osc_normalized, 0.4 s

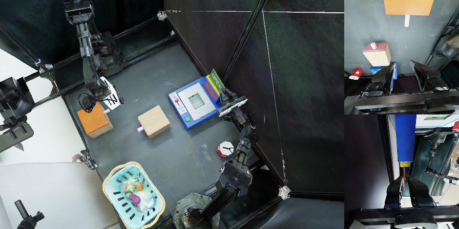R 381 -45 217, 3 100 -7, -100 3 0, 4. L -39 152 202, 21 1 -98, -4 100 0, 44. Camera -33 -301 1193, 15 26 -95, 86 -50 0

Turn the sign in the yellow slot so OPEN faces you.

[0.001, 0.025, -0.026, -0.122, 0.003, 0.006, 1.00, 0.000, 0.000, 0.000, 0.000, 0.000, 0.000, -0.48]
